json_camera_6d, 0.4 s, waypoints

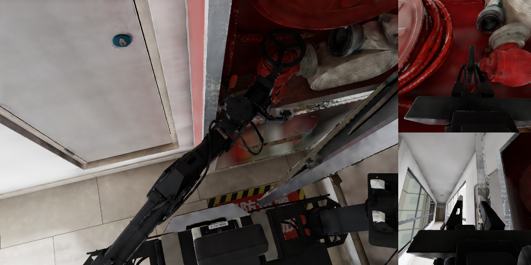R 238 90 408, -60 -34 -72, 16 -94 31, 31. L 207 -164 787, 64 -76 7, 12 19 98, 14. Camera 862, 0 -32 -95
{"right": {"position": [0.238, 0.090, 0.408], "rotation": [0.779, -0.069, -0.623, 0.164, -0.937, 0.309], "gripper": 0.031}, "left": {"position": [0.207, -0.164, 0.787], "rotation": [0.757, 0.619, -0.211, 0.118, 0.188, 0.975], "gripper": 0.014}}

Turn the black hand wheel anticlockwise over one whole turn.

{"right": {"position": [0.238, 0.090, 0.408], "rotation": [0.779, -0.069, -0.623, 0.164, -0.937, 0.309], "gripper": 0.032}, "left": {"position": [0.232, -0.155, 0.783], "rotation": [0.739, 0.640, -0.211, 0.116, 0.187, 0.975], "gripper": 0.000}}
